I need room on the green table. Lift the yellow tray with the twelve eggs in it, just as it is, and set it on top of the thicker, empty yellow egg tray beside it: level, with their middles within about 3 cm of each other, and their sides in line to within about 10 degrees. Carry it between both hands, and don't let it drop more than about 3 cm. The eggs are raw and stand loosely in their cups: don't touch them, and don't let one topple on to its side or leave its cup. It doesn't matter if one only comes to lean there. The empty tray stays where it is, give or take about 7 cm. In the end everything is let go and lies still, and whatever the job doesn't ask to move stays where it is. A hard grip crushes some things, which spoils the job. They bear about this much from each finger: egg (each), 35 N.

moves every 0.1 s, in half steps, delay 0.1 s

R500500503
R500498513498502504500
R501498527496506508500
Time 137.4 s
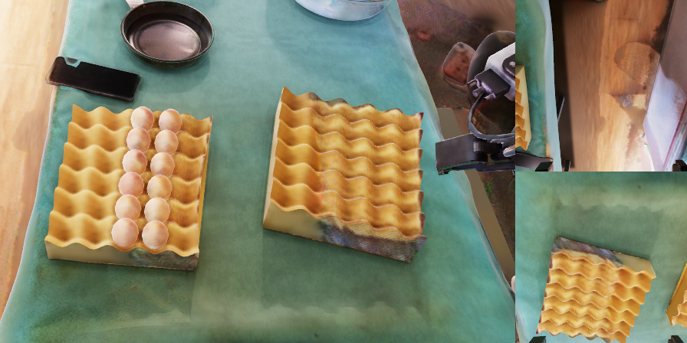C551 R585619352495587549401500490088 L401617329494585552401501487087

R501496547493512513500
R498498570488516520500
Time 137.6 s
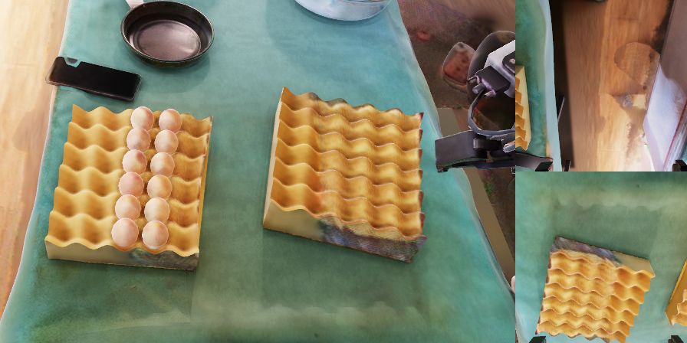C551 R585619354494588548400498491088 L401617329494585552401501487087

R495502592483522523500
R488510615479526529500
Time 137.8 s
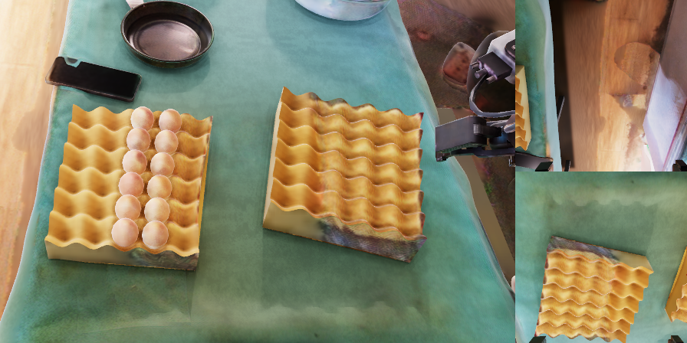C551 R585619357492588546400495494088 L401617329494585552401501487087

R480520637475530530500
R468534659472534532500
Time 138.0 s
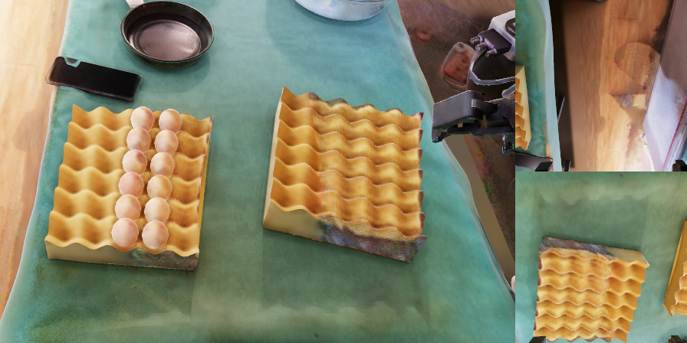C551 R585620363489590543401489499088 L401617329494585552401501487087

R455552677468536530500
R436572691465540530500
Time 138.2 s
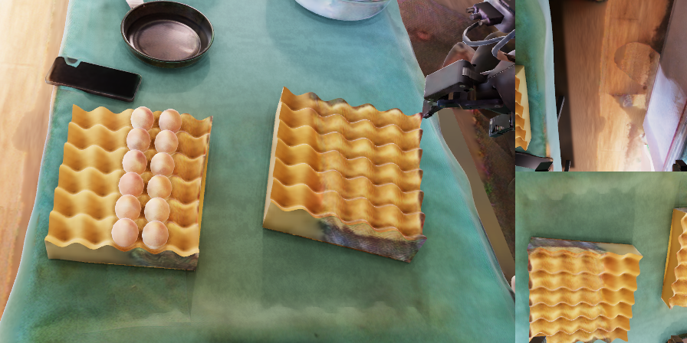C551 R583621372486591539402482507088 L401617329494585552401501487087

R416594702461542528500
R394618706458544525500
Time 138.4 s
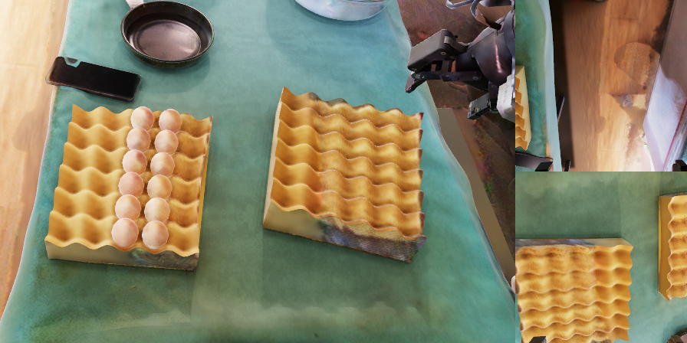C551 R580625384483593533404477516088 L401617329494585552401501487087

R410598658468534517500
R393616656467534516500
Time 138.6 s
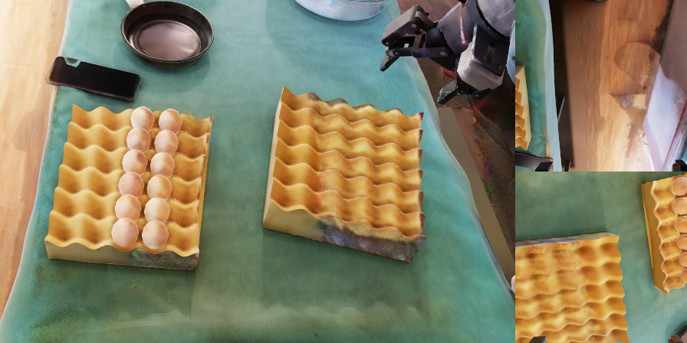C551 R574631396480594527407473527088 L401617329494585552401501487087

R377634651466536511500
R352660655462538509500
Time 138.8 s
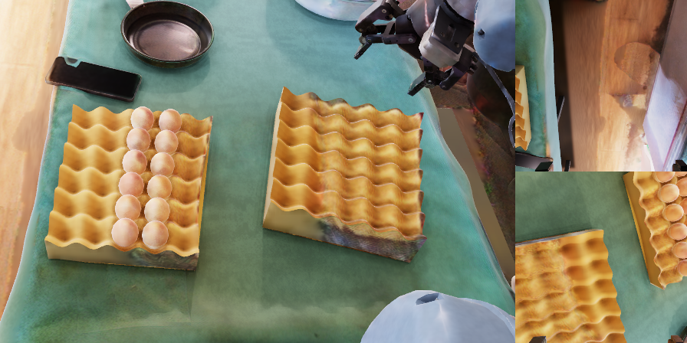C551 R569638405479595522411472535088 L401617329494585552401501487087

R376632621469530506500
R361648615468532504500
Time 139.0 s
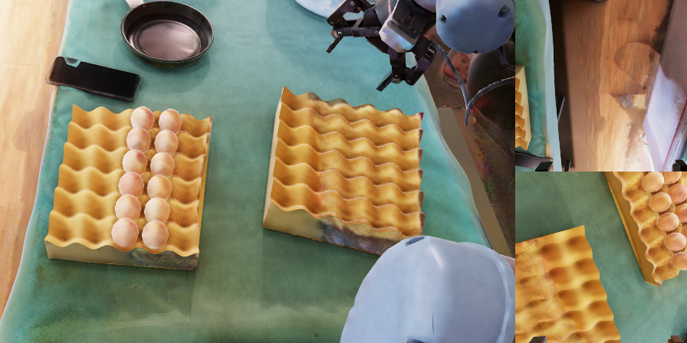C551 R561646414478596516414473544088 L401617329494585552401501487087

R351662605468532502500
R333680599467534500500
